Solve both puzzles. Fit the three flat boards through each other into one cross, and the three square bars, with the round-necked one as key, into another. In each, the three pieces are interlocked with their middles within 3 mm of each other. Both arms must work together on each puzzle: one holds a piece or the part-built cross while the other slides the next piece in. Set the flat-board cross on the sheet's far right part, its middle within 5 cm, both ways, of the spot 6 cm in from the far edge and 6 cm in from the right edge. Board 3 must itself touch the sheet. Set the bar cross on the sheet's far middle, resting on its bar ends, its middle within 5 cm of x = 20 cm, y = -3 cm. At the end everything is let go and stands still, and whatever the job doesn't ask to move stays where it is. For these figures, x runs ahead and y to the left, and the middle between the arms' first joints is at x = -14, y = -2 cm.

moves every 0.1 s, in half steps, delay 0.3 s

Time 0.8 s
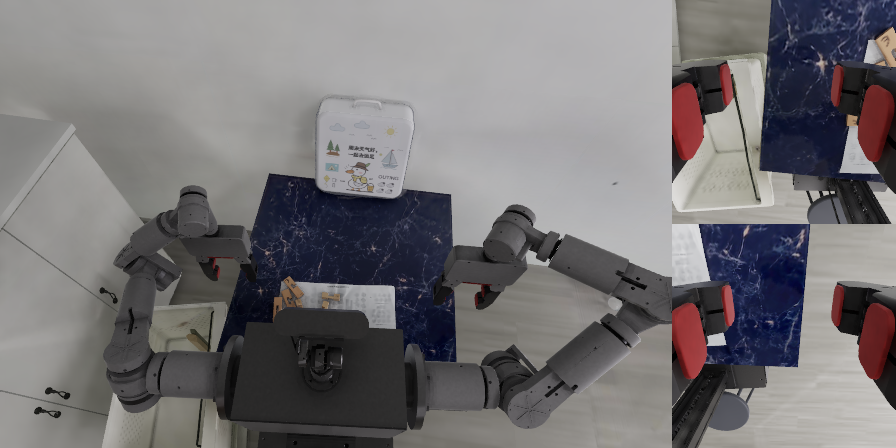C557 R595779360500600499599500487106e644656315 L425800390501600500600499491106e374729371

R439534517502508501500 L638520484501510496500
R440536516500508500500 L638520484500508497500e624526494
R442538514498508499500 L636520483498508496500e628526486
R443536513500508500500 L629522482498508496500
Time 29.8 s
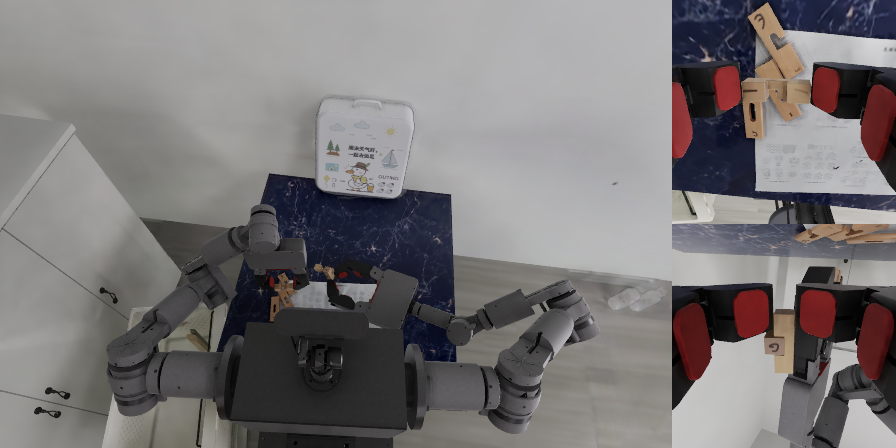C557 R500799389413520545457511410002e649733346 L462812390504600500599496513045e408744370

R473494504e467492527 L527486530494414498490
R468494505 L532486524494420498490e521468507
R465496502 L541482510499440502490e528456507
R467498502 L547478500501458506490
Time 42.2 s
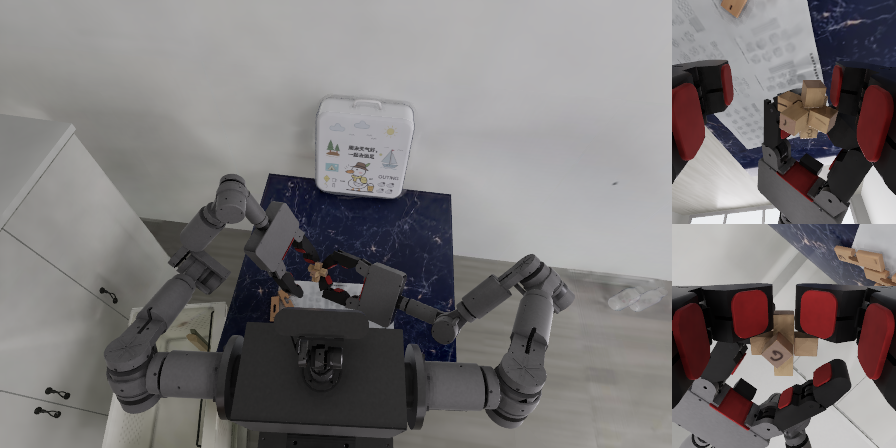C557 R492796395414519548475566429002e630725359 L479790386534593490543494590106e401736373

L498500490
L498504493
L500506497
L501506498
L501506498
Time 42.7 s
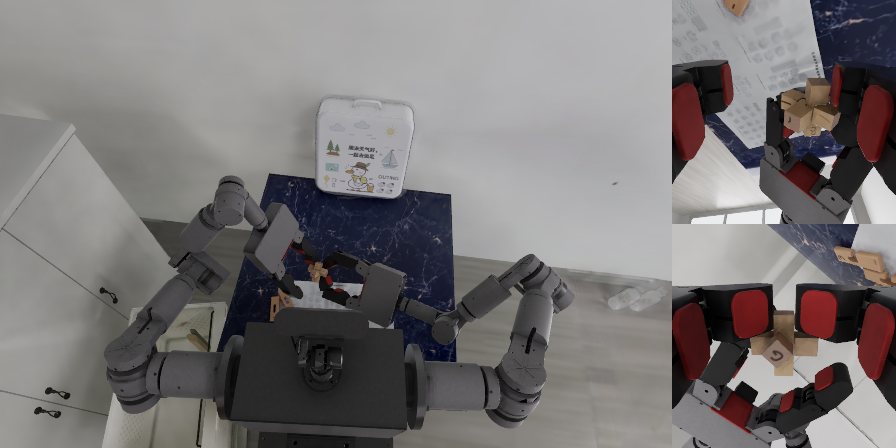C557 R492796395414519548475566429002e630725359 L479790384534593490543494590106e401736373

L501506498
L500506500
L500506500
L500506497
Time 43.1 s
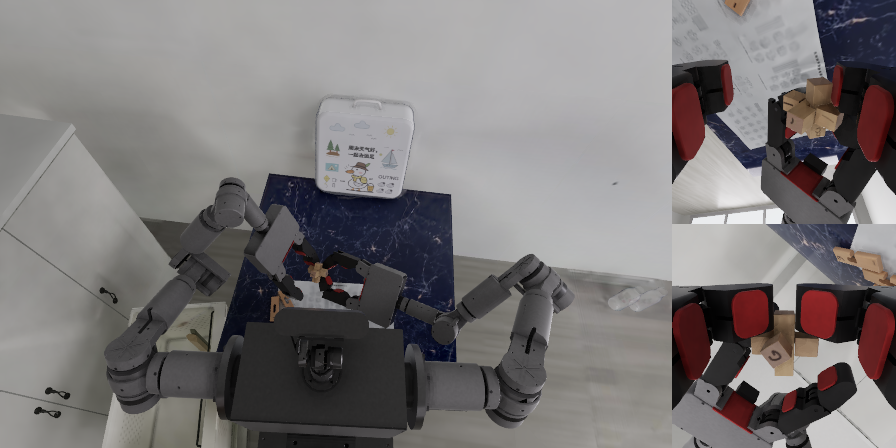C557 R492796395414519548475566429002e630725359 L479791383534593490543494590106e401737373

L500504497
hold
hold
hold
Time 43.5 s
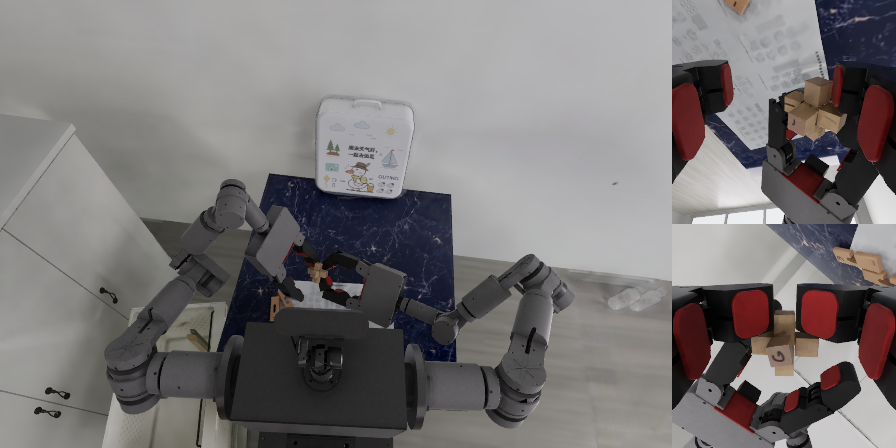C557 R492796394414519548475566429002e630725359 L479792383534593490543494590106e401738373

hold
L498502499
L497502500
L497504500
L497506500
L498506499
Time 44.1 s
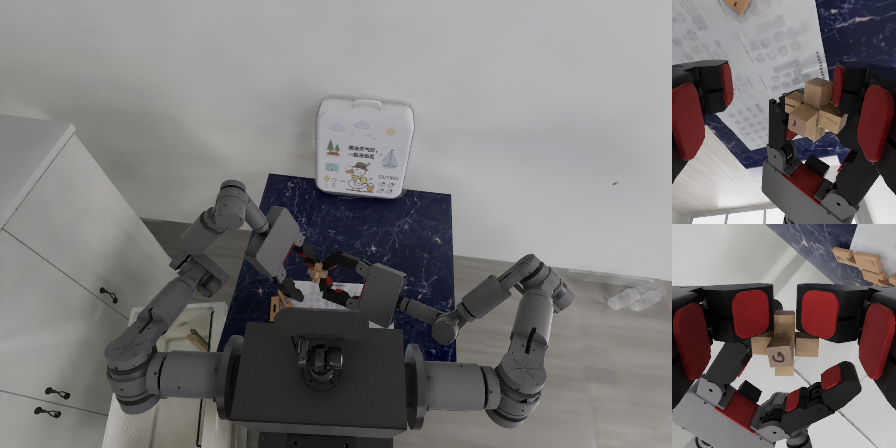C557 R492796394414519548475566429002e630725359 L479792383534593490543494590106e401738373

L498504499
hold
hold
hold
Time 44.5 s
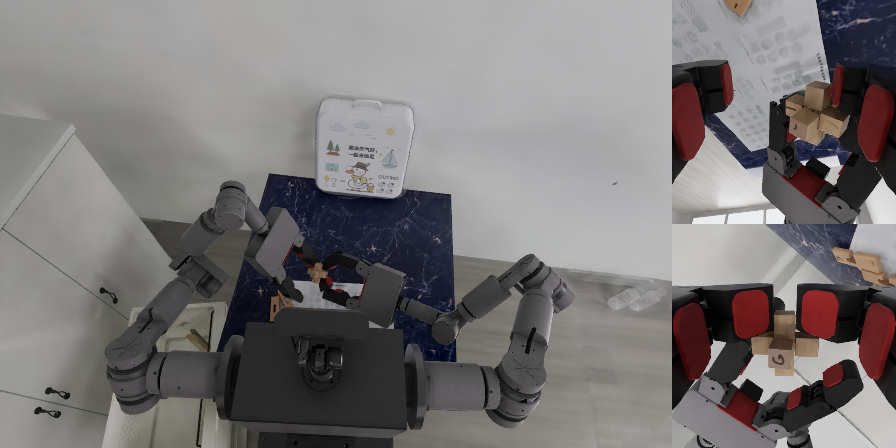C557 R492796394414519548475566429002e630725359 L479793383534593490543494590106e400739372

hold
L499498504
L497496510
L488496518
L478498523
L466508526500504500500
Re488490505 L458514525503510500500
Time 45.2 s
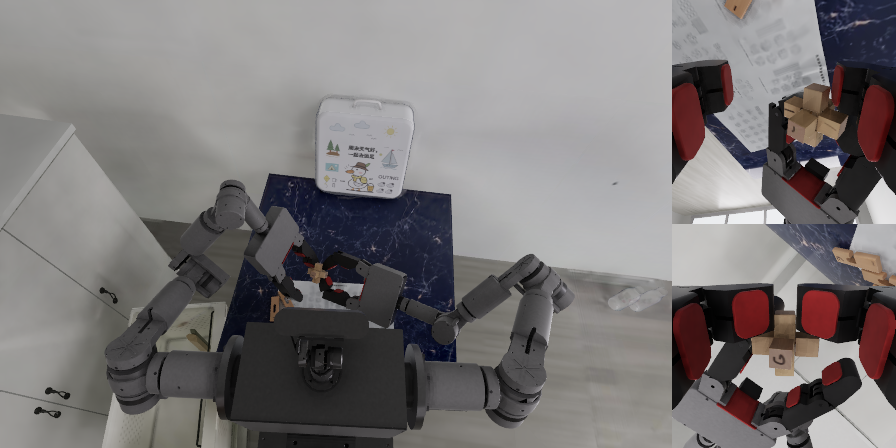C557 R492796394414519548475566429002e630725359 L477793385534593490543494590106e399739372

R506504499495496496500e496466505 L462520521514530499500
R510508498492490491500 L472522515525548498500
R512512495486480486500 L481526510533564498500
R511510493480472483500 L486528507535574498500
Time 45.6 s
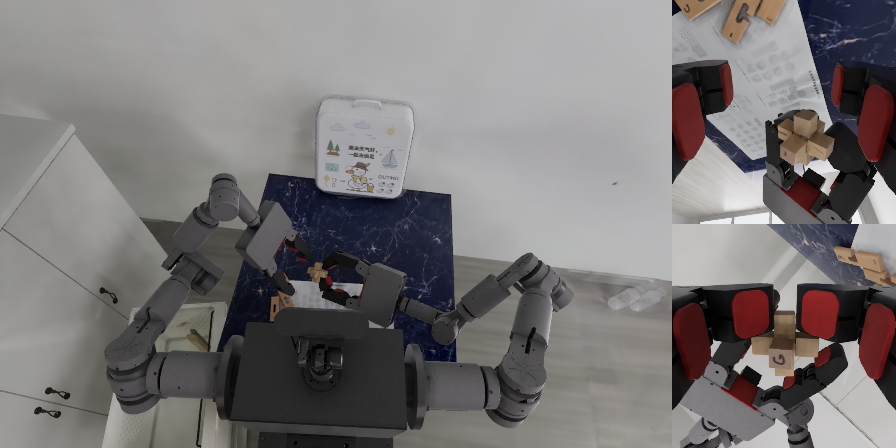C557 R492796394414520547476565428002e630721359 L470795390533594491552490585106e394739372

R515514491478468479500 L491530505536578501500
R516516490479466478500 L489530507536578501500
R513518487481468479500 L489528507534578502500
R509516486487478484500 L492518504520542501500
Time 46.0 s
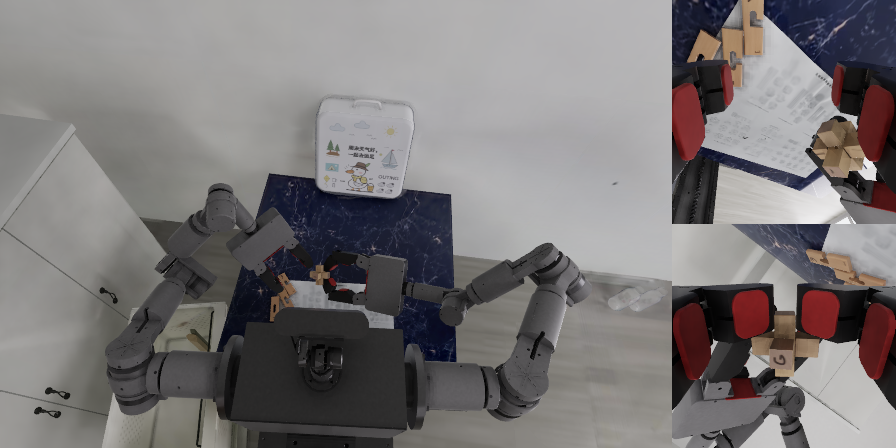C557 R495799392410537524500554416002e632704358 L467802392531595498589471535106e389742371

R508520475484472482500e418448518 L495518503522544502500
R510520475478466479500 L491524505529566506500
R513520475477460478500 L488528505535578508500
R511520468471472479500 L489528507534578510500
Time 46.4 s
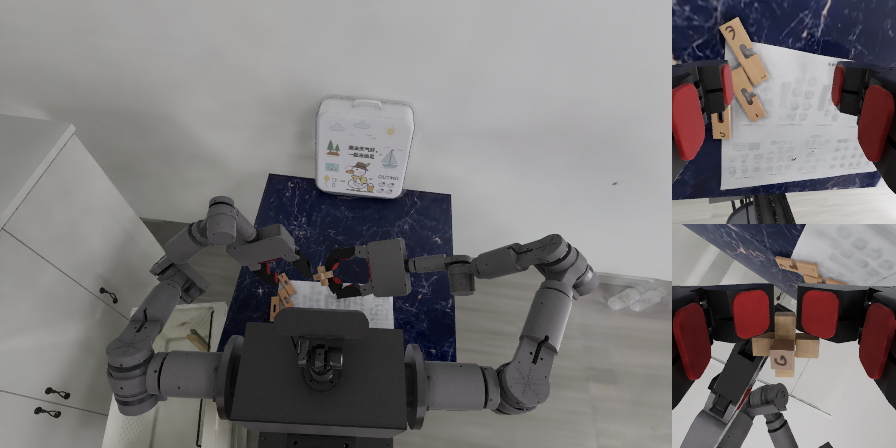C557 R497802391412548506518543412002e625695358 L465805393530595504595470496106e385744370

R512524463465486476500 L491530505532576511500
R512520461456516474500 L491530505531572510500
R513516462450540472500 L491532505528568510500e489530485
R515514463446554471500 L492536504519546508500e500540482
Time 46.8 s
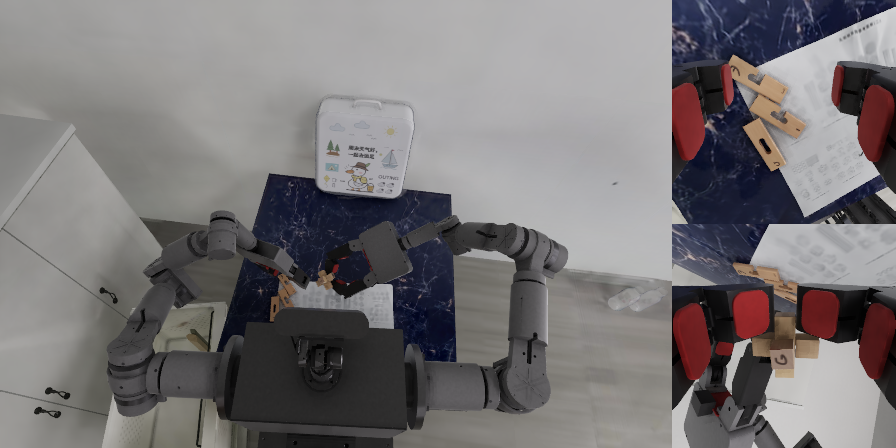C557 R499806386422559479540520410002e607691362 L463811394527596511578485439106e381746368

R517516467446562471500 L496540502512528505500
R518516468445564470500 L497534500506512502500
R517516470445564470500 L499524502
R510512475444564477500 L499512502e517530488
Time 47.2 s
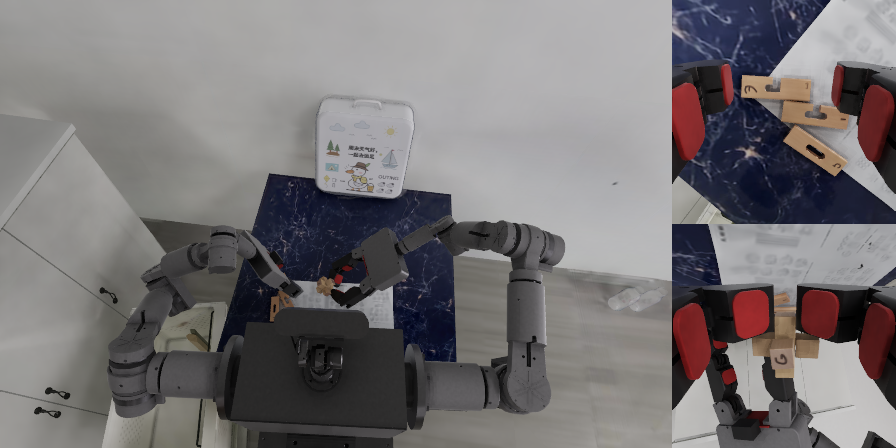C557 R501810378427566482504478403002e600684359 L462818395527595515551499414106e378751365

R505508475442566483500 Le523530488
R497502482441568490500
R493498489441570496500
R488494490440570500500
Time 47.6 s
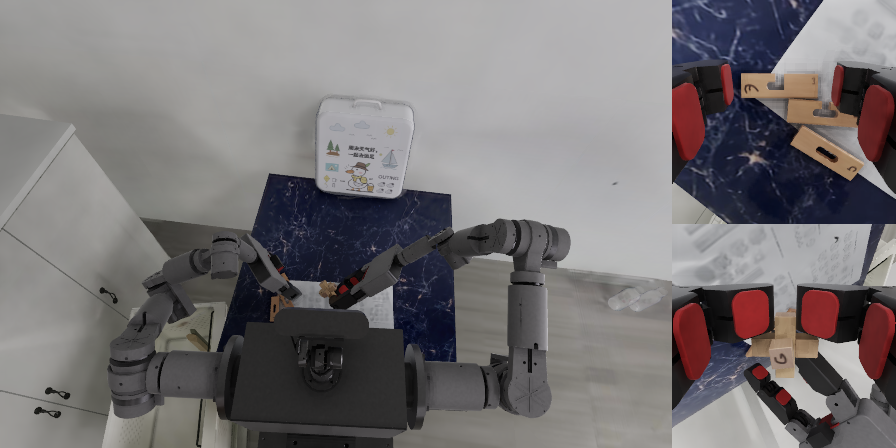C557 R503812372431571485456443430002e597675355 L461822396526595516550501414106e379756363

R483492489440570500500 Le518514494
R485496487439568502500 Le519518492
R489500488439568502500
R490504502435564503500
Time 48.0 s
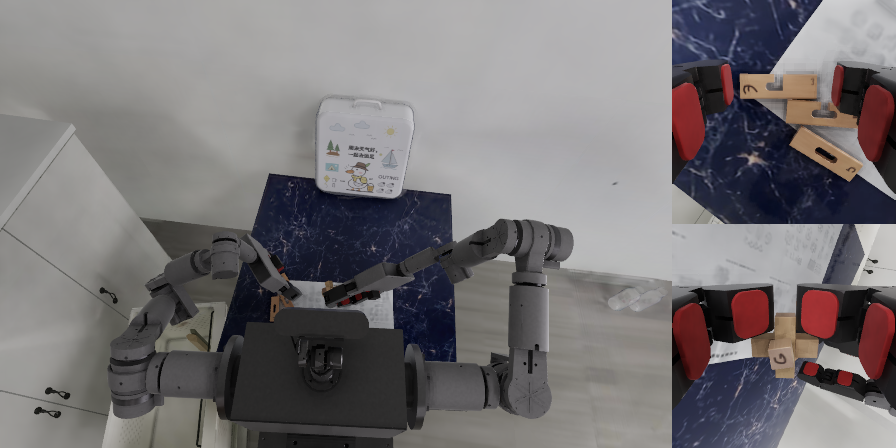C557 R501812369426567491434426490002e598675355 L461822396526595516550501413106e380757362

R490508515434562508500
R490512518438556509500
R493516515440550510500 Le519516492
R495518509458534507500 Le519516492
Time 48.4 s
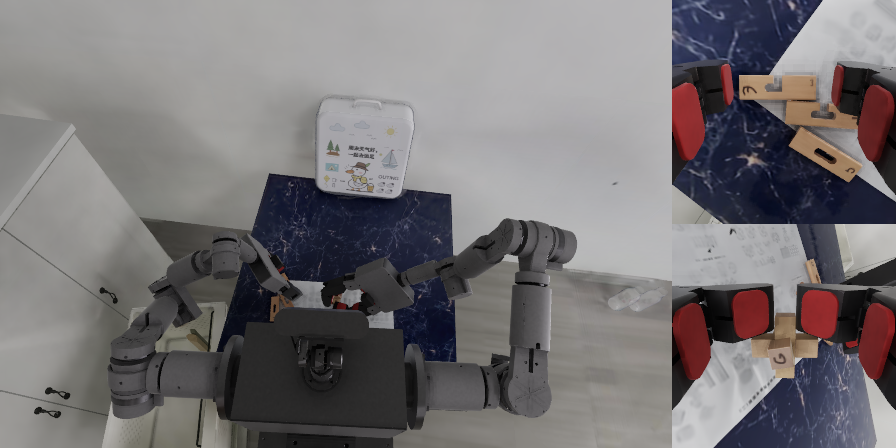C557 R498813370421561498450437560002e602680357 L461822396526595516550501413106e382760362

R496518507475522505500
R497512503487510503500e512522507
R500508500
R502504501
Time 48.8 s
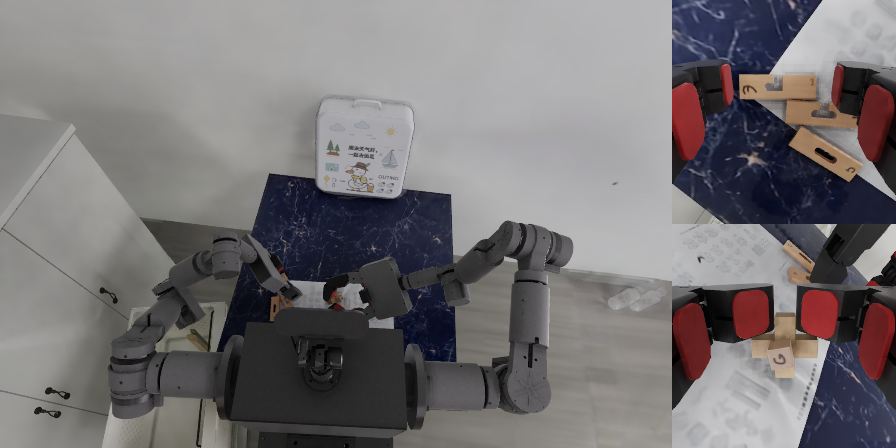C557 R496816371417556500469455584002e605687360 L461822396526595516550501413106e383761361

hold
hold
hold
hold
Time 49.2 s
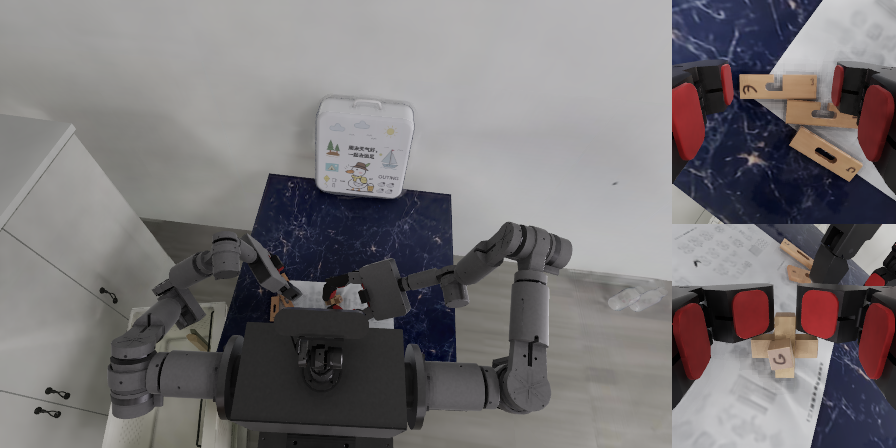C557 R496817371418557500470456584002e606688361 L461822396526595516550501413106e384761361

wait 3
R507498501501500498540
R513496503501500498540
R518488500500500500540
R524480496499500502540
R531472497499500502540
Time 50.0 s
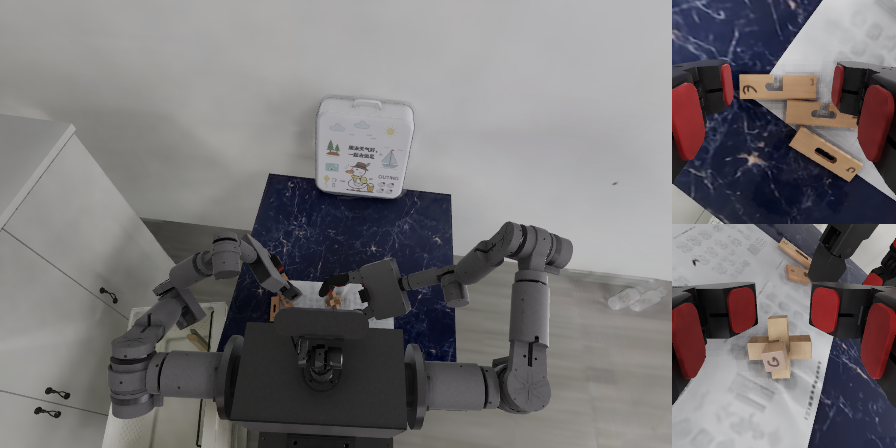C557 R497816372418557500469455584046e607687360 L461822396526595516550501413106e384761361

R538466501500500500526
R546450501500500500511
R550436500
R531460500
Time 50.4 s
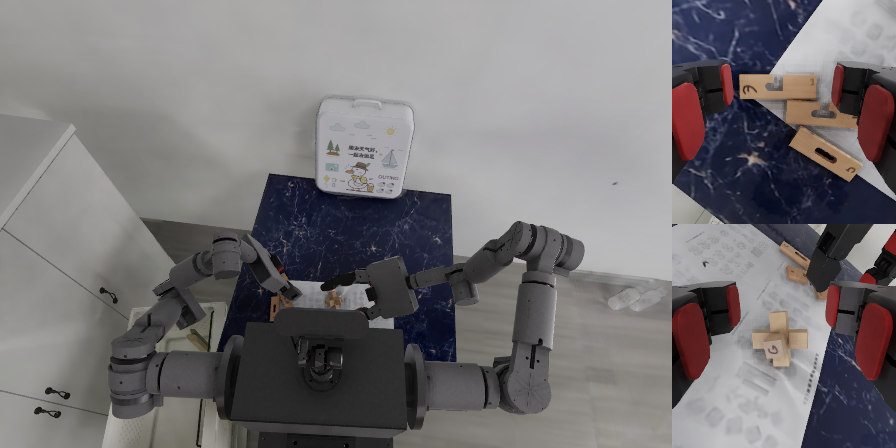C557 R505809371417556500470456584105e612681356 L461822396526595516550501413106e384761361

R510488500
hold
hold
hold
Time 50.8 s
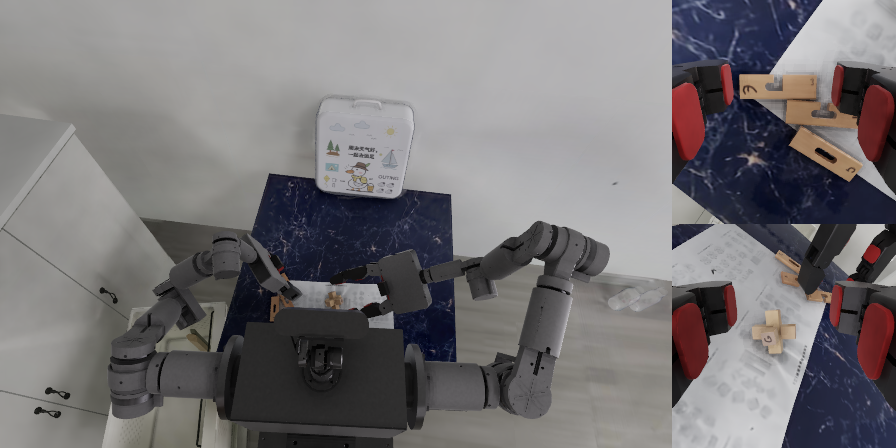C557 R510802372417556500470455584106e615675353 L461822396526595516550501413106e384761361

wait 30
L498504506
L494510511497498500500
L495516512
L500520510
L500518503
L498516499e500518487
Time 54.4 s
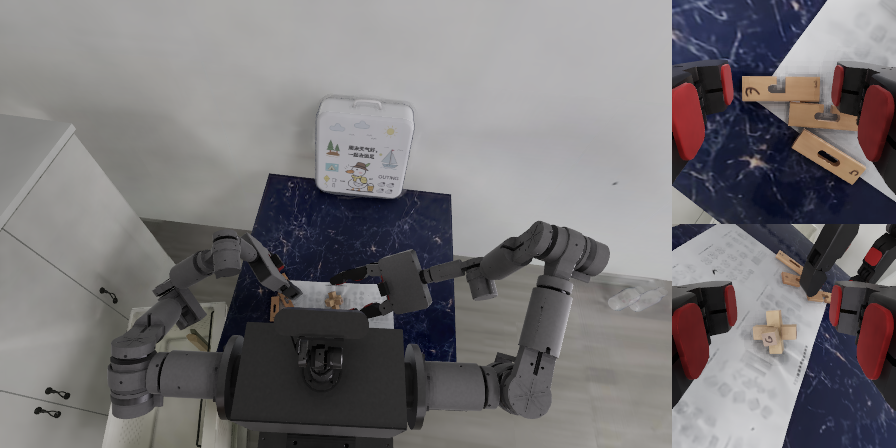C557 R510802372417556500470456584106e615675353 L461823397526595515551500414106e384762360

L498510499e502514488
L497504500
hold
hold
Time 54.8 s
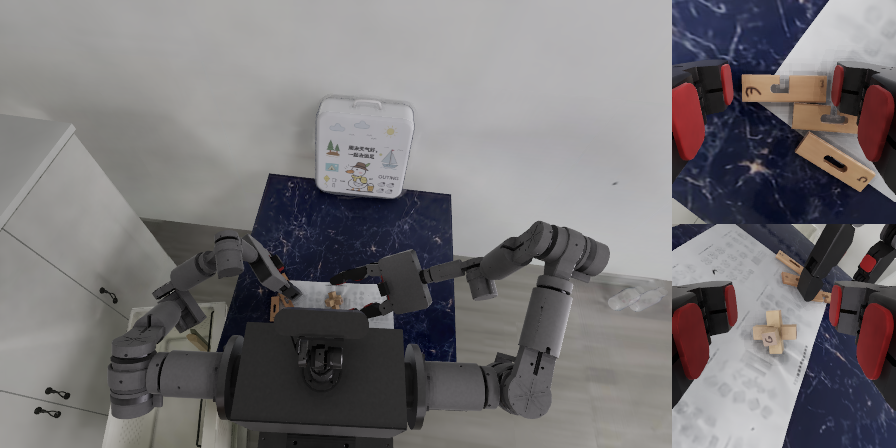C557 R510802372417556500470456584106e615675353 L460827397526596515551500414106e383763359

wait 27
L500498500
hold
hold
hold
hold
hold
hold
hold
hold
hold
hold
hold
hold
hold
hold
hold
hold
hold
hold
hold
hold
L500500500501500498460
L500498500501500498460
L498500499500500500460
L498500499500500500460
L500500500500500500460
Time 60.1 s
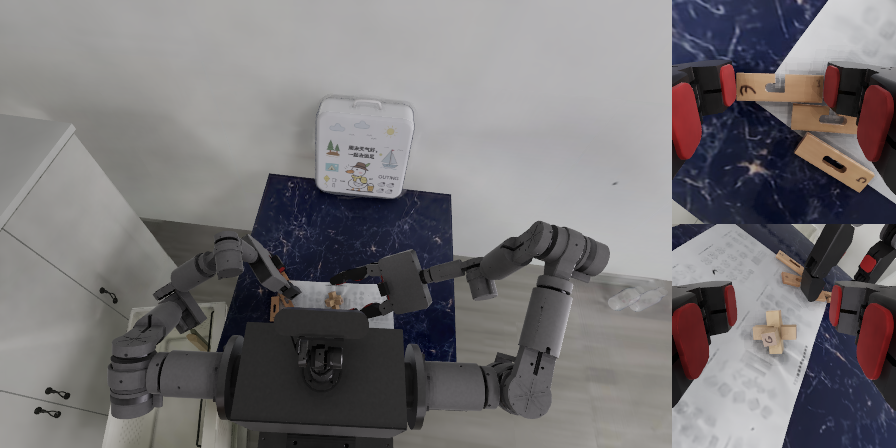C557 R510802372417556500470456584106e615675353 L461826397527595515550500414074e384764359

L500500500500500500460
L500500500500500500460
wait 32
R497498500510492500500 L503492500
R496496502518486500500 L506486499
R494492501537474499500 L503476500
R494492498551464498500 L503468500
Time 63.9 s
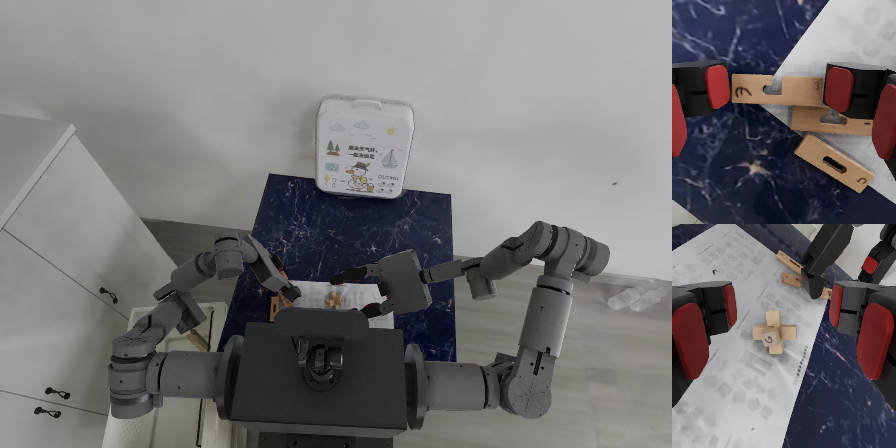C557 R510803371417556499467452582106e615675352 L460826397526595515551500414070e384763359

R493492499565454497500 L503460497494488498490
R493490499574448499500 L505456497490476497490
R493490499577444498500 L514454493485458496490
R494490501577446498500 L522454489480444496490
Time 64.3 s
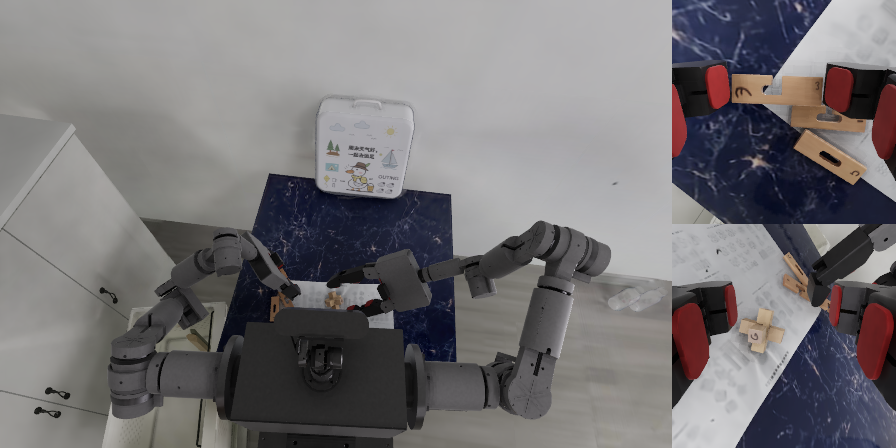C557 R509801371418558499450430551106e615673352 L461820397526595515554498416070e387760362

R493488502577446498500 L527456489475430495490
R493488499575446497500 L529456487473422496490
R492490501577444498500 L530458486473418496490e542452522
R493490502577444498500 L531458484473418496490e528446523
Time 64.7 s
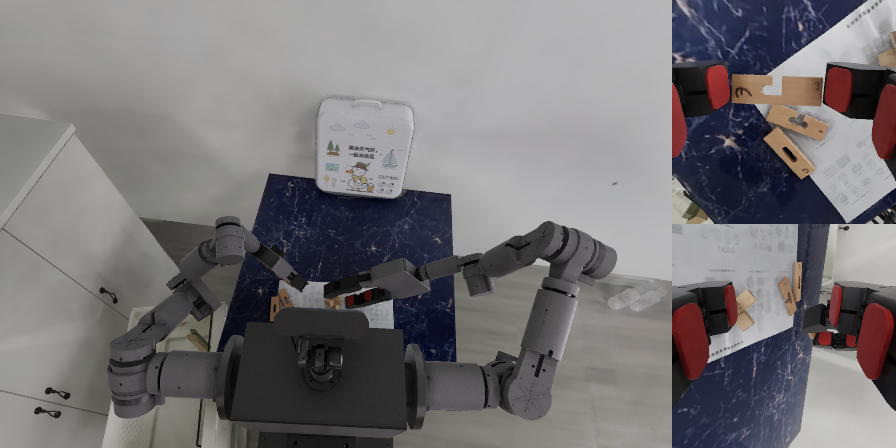C557 R507799371419559500442420484106e617671350 L464811395524596511582486445070e397755366

R494490501574444499500 L530458486473418498490
R494490498574444499500 L530458486473418498490
R493492499575444500500e534510494 L531458484474418500490e537448512
R493490502575446500500 L530460486475418502490e526440516
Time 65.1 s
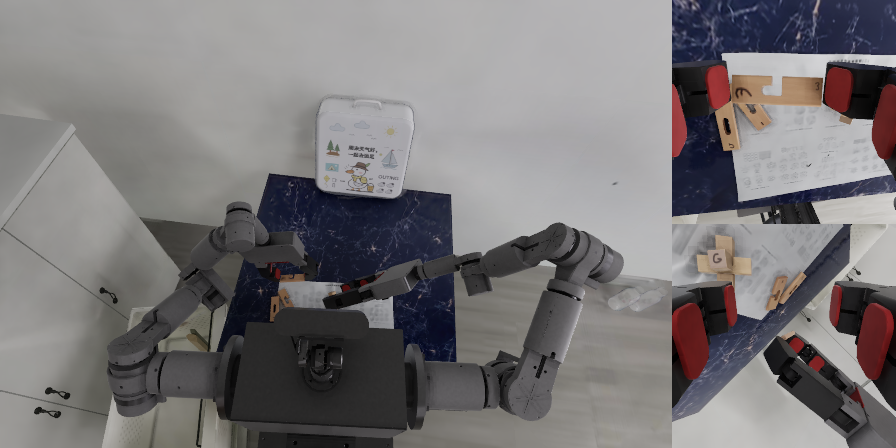C557 R506797371420561500460448424106e621670348 L470802392521598505597478506070e407746369

R495490503577446498500 L531460484475420505490
R493488505577444498500 L532460483475420505490
R493488505577444498500 L529462487479428503490e525448505
R493490502577446498500 L523468491483438504490e505448509
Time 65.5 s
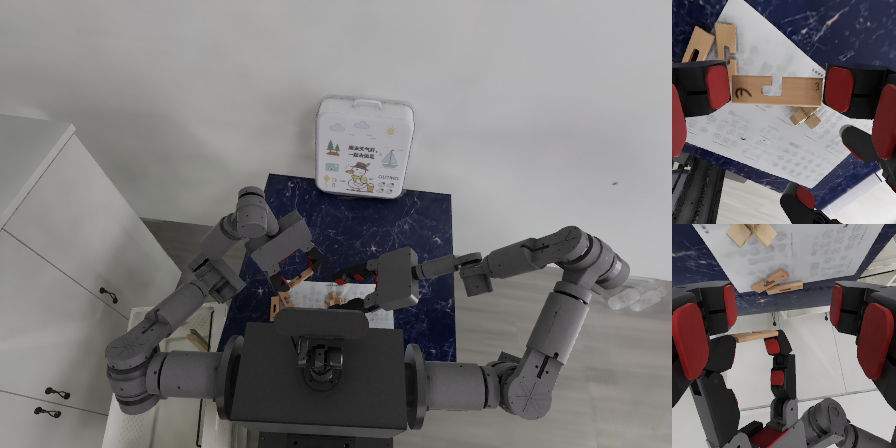C557 R505795371421561502498501400106e628672346 L476794389519598499575486565070e415737371

R495490503575446497500 L518478491488458505490
R495490503575446497500 L509484495492472504490
R493488505578446497500 L505492497497486500490e485478509
R495490503578448497500 Le474480512
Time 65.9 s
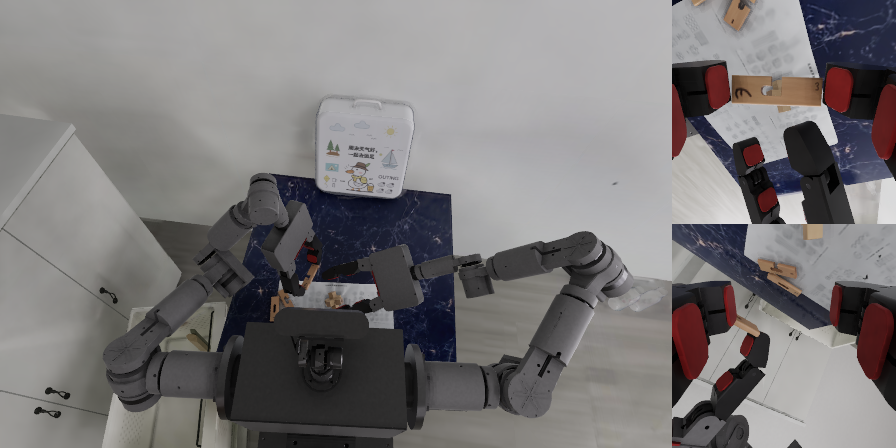C557 R503793371421561504536552423105e636677345 L481788387517598494539499592070e420728371

R495490506576448496500
R495490506576448496500e527532496
R493488505579448495500
R495490506578448494500 Le488486505
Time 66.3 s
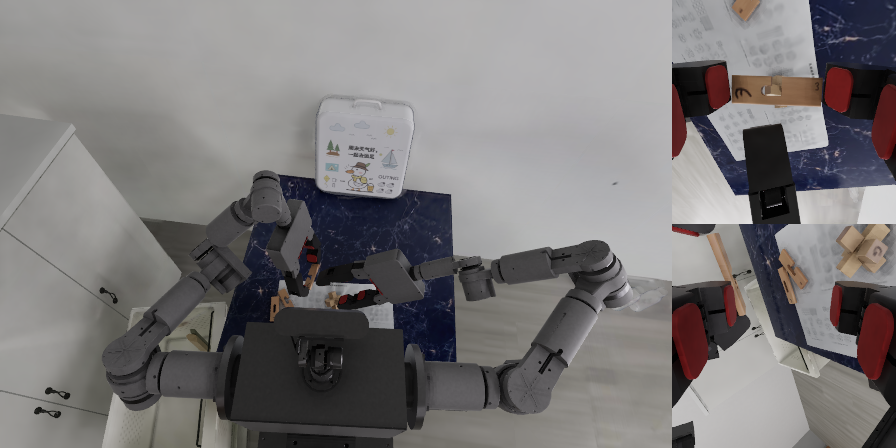C557 R502790373420560508559580490106e644685344 L482787386518598494534500594070e418724373

R495490509578450494500 Le485484506
R493490505579450492500
R495490506580450491500
R494488508580452491500
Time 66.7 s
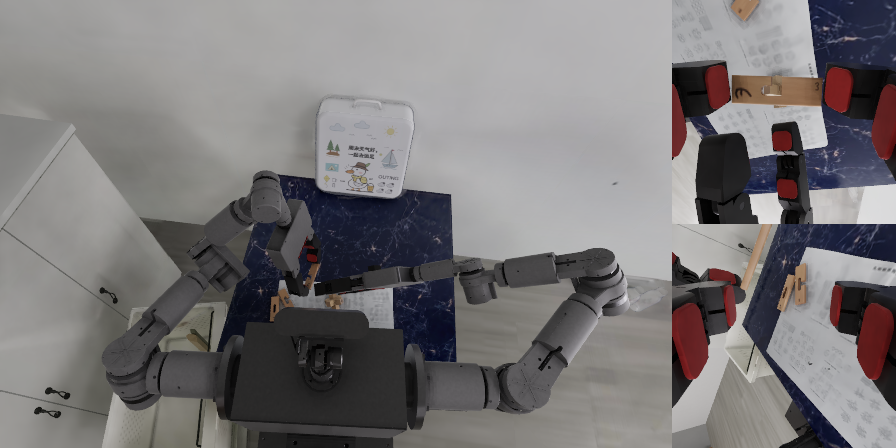C557 R501788375419558511555568549106e648691344 L482787386518598494534500594070e417724373

R494488508580452491500
R495490506580452491500
R495490506581454489500
R494488508580456488500 Le492488504
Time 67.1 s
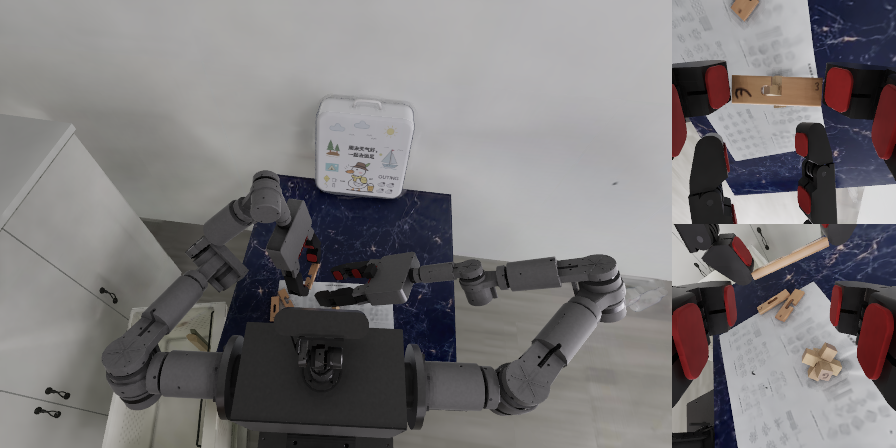C557 R499785376418555516528514595106e652697343 L482787386518598494534500594070e416723373

R492486506581456487500 Le492488504
R494488508582456485500
R494490508582458485500
R492492506582460485500
